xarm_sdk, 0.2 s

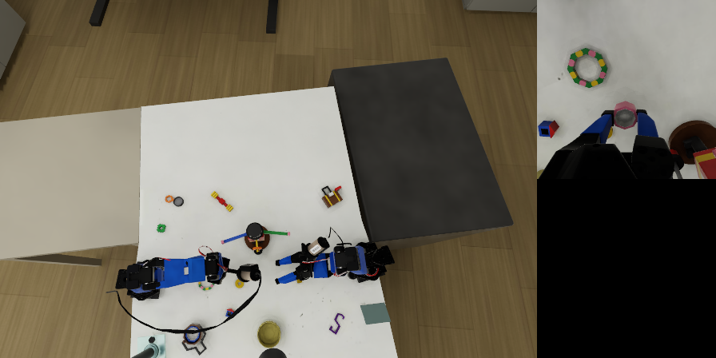R 1 -66 61, 3 98 -19, 86 -12 -49, 47. L 18 93 54, 0 1 -100, 96 -29 0, 27. Camera -25 -43 894, 33 -1 -94, -8 -100 -1
right.set_servo_cartesian([0.9, -66.3, 61.4, -111.6, -58.0, 16.8])
right.set_gripper_position(347)
left.set_servo_cartesian([18.4, 93.2, 54.0, -179.8, -0.4, 73.2])
left.set_gripper_position(202)

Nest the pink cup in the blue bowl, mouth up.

right.set_servo_cartesian([0.8, -66.3, 61.5, -111.7, -58.0, 16.9])
right.set_gripper_position(354)
left.set_servo_cartesian([-8.4, 99.0, 65.6, -180.1, 0.7, 69.6])
left.set_gripper_position(126)
